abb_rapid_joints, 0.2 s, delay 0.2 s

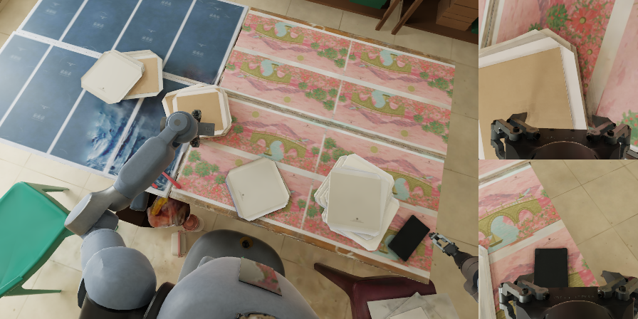R joints -131 19 83 104 108 -40 31, 343 -607 126, 38 -19 -91, -45 -89 0, 102. L joints 44 -49 -8 -97 50 36 73, 512 336 34, 37 10 -92, -89 -23 -39, 100. Camera 163 57 994, 27 8 -96, 31 -95 1
T_ROB_R: MoveAbsJ [-131.4,19.2,83.2,103.8,108.2,-40.3,31.1], vmax, fine, tool0;
T_ROB_R: g_MoveTo 102.0;
T_ROB_L: MoveAbsJ [43.8,-48.7,-7.8,-96.8,49.7,35.9,72.9], vmax, fine, tool0;
T_ROB_L: g_MoveTo 99.7;

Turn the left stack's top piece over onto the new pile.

T_ROB_R: g_MoveTo 103.2;
T_ROB_L: MoveAbsJ [47.4,-50.8,-10.6,-98.7,53.0,35.4,73.8], vmax, fine, tool0;
T_ROB_L: g_MoveTo 100.3;
